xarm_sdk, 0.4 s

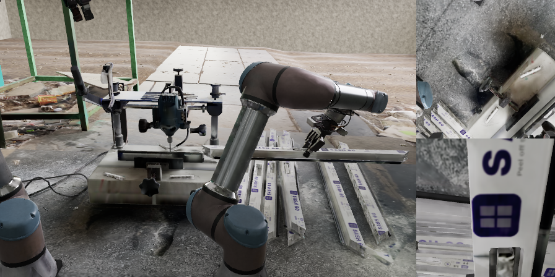R 558 -597 191, 0 50 -86, -100 0 0, 41. L 261 158 714, 10 -25 -96, 78 63 -8, 87. Camera -765 -224 772, 93 2 -37, 3 -100 1
right.set_servo_cartesian([557.8, -596.7, 191.4, 180.0, 30.1, -90.2])
right.set_gripper_position(402)
left.set_servo_cartesian([261.3, 157.7, 714.2, -175.2, 15.0, 130.1])
left.set_gripper_position(845)

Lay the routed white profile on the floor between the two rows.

right.set_servo_cartesian([548.8, -683.4, 248.2, 179.7, 30.2, -108.6])
right.set_gripper_position(16)
left.set_servo_cartesian([261.3, 157.8, 714.2, -175.2, 15.1, 130.1])
left.set_gripper_position(850)
